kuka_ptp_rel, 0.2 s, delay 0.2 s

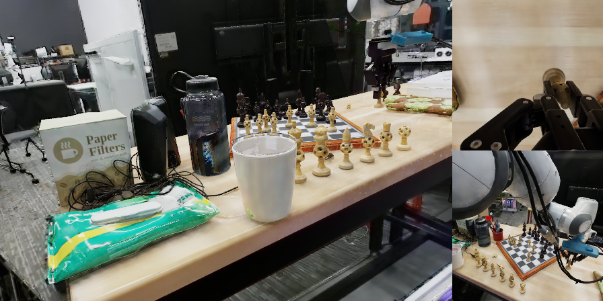R joints -14 8 -17 -120 3 128 -33, 486 -292 88, -1 -1 -100, 1 100 -1, 20. Camera -72 584 266, 83 -46 -33, -51 -85 -9

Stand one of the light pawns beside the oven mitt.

PTP_REL {A1 -1.13, A2 2.36, A3 0.04, A4 2.02, A5 0.88, A6 0.19, A7 -1.42}
GRIP(0.1)
